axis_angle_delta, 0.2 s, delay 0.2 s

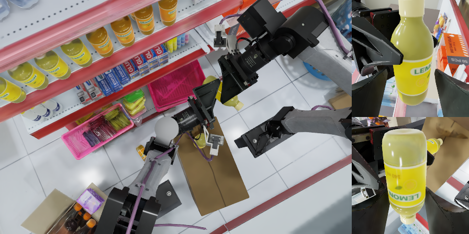R 166 -106 662, 3 68 -73, 10 -73 -68, 46. L 197 -93 659, -3 -99 11, -8 -11 -99, 67. Camera 78 109 1229, 18 -11 -98, -50 -87 0

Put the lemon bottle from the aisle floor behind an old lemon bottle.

right position: 0.0 0.0 0.0; rotation: -0.10 -0.97 0.23 0.2; gripper: 0.1
left position: 0.0 -0.1 -0.2; rotation: 0.76 0.64 0.03 0.4; gripper: 0.0
